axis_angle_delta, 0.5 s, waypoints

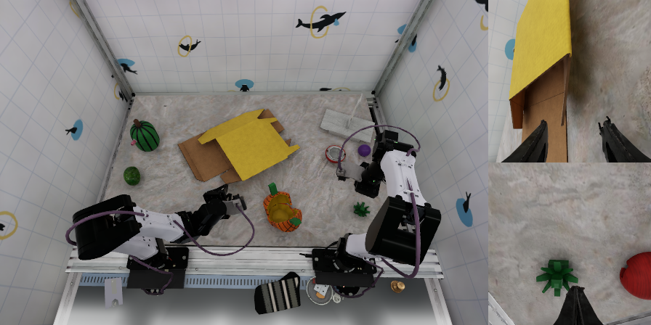R 213 -363 110, 3 5 -100, 93 -38 0, 0. L 221 83 70, 83 -33 -44, -53 -28 -80, 39. Camera -165 -14 946, 50 4 -87, 2 -100 -3

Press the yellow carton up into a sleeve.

right position: 10.8 10.2 1.9; rotation: 0.95 -0.31 0.09 39.6
left position: 0.0 0.0 0.0; rotation: -0.50 -0.52 0.69 0.1; gripper: 3.8
